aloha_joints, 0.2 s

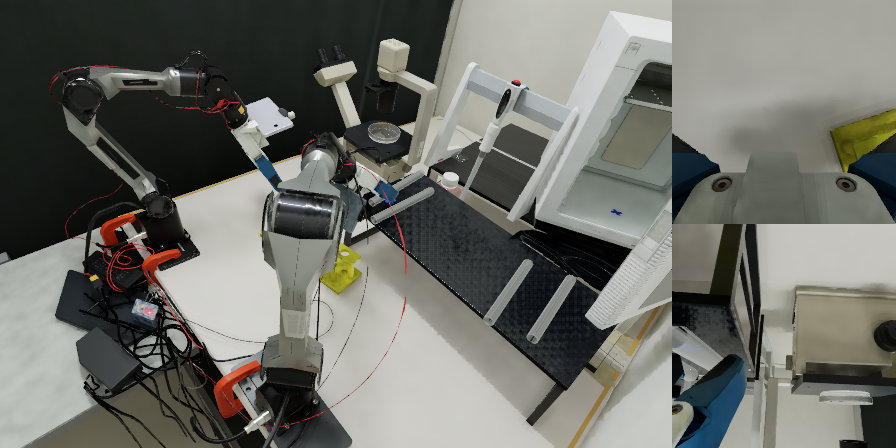R joints 44 90 -69 -40 40 20, 418 -60 171, 71 6 -71, -9 100 0, 42. L joints -14 69 -52 4 53 133, 287 223 103, 46 -14 -88, -19 -98 6, 142. Camera -196 -567 761, 51 54 -67, 77 -63 7
[-0.243, 1.207, -0.911, 0.071, 0.923, 2.313, 1.00, 0.764, 1.578, -1.197, -0.693, 0.702, 0.358, 0.30]

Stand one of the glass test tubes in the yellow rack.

[-0.243, 1.207, -0.911, 0.071, 0.923, 2.313, 1.00, 0.752, 1.583, -1.176, -0.702, 0.675, 0.377, 0.29]
